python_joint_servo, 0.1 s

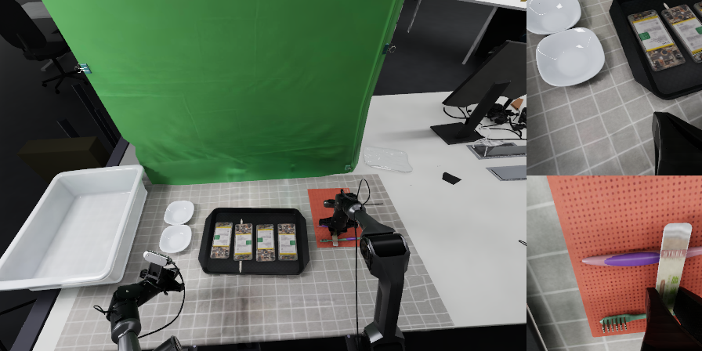R joints 1 118 -82 1 58 10, 396 -286 23, 0 0 -100, -15 -99 0, 18. L joints 33 55 -26 -48 50 82, 230 306 130, 61 -25 -75, -37 -93 1, 0. Camera -85 2 943, 66 -1 -75, -5 -100 -3
right.servo_j([0.016, 2.062, -1.435, 0.016, 1.013, 0.174])
right.gripper.move(0.018)
left.servo_j([0.571, 0.966, -0.462, -0.831, 0.872, 1.431])
left.gripper.move(0.000)

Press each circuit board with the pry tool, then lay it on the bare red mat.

right.servo_j([0.086, 1.930, -1.393, 0.069, 1.009, 0.088])
right.gripper.move(0.000)
